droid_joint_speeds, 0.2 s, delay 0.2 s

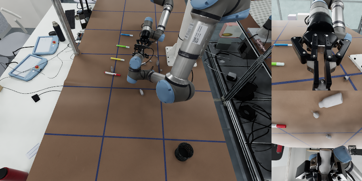R joints 19 -48 67 9 96 189, 363 123 175, 18 95 -26, -98 18 -2, 15. L joints -35 -115 -74 -194 -131 -9, 362 125 138, -17 -86 -48, -98 19 0, 21. Camera 383 1114 1006, 2 -57 -82, -100 -3 0

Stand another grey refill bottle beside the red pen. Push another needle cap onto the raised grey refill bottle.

[0.00, 0.00, 0.01, -0.01, 0.00, 0.00, 0.55, 0.00, 0.00, 0.00, 0.00, 0.00, 0.00, 1.00]
